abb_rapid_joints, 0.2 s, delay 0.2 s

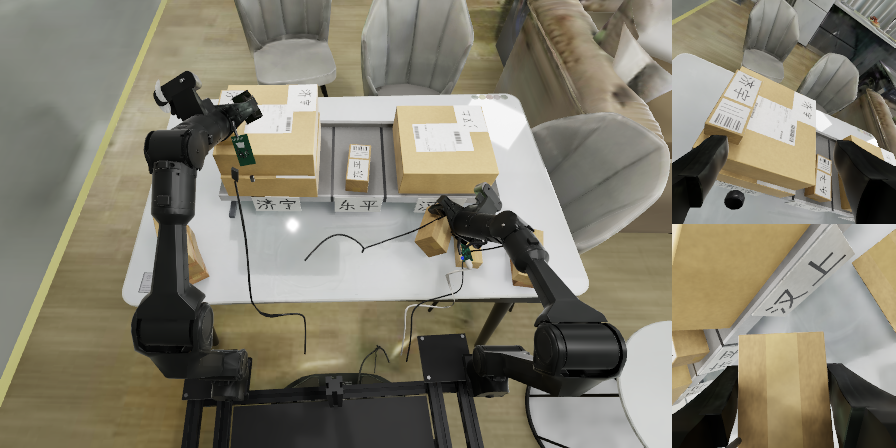R joints -1 74 -45 39 34 13, 325 -217 164, 56 34 -76, -44 -65 -62, 60. L joints -2 82 -107 -8 58 -22, 402 246 445, 86 -12 -50, 11 -91 40, 83. Camera -136 49 954, 50 0 -87, -1 -100 -1
T_ROB_R: MoveAbsJ [-0.6,74.4,-45.4,39.2,33.8,13.2], vmax, fine, tool0;
T_ROB_R: g_MoveTo 59.8;
T_ROB_L: MoveAbsJ [-1.9,82.3,-107.2,-7.7,58.4,-21.5], vmax, fine, tool0;
T_ROB_L: g_MoveTo 83.1;

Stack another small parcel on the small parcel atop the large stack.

T_ROB_R: MoveAbsJ [3.0,70.9,-43.2,53.4,31.8,16.4], vmax, fine, tool0;
T_ROB_R: g_MoveTo 49.2;
T_ROB_L: MoveAbsJ [-12.3,81.5,-102.6,-4.9,62.0,-37.0], vmax, fine, tool0;
T_ROB_L: g_MoveTo 83.6;
